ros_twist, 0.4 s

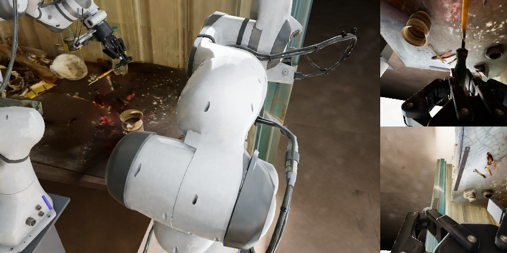R 351 -353 397, 47 0 -88, -1 100 -1, 89. L 584 191 263, -10 -62 -78, 99 0 -13, 20. Camera -520 -370 897, 76 20 -62, 26 -97 0

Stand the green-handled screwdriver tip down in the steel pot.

right_twist: {linear: {x: 0.032, y: 0.030, z: -0.047}, angular: {x: -0.06, y: 0.06, z: 0.12}}
right_gripper: {position: 0.088}
left_twist: {linear: {x: 0.000, y: 0.000, z: 0.000}, angular: {x: 0.00, y: 0.00, z: 0.00}}
left_gripper: {position: 0.000}
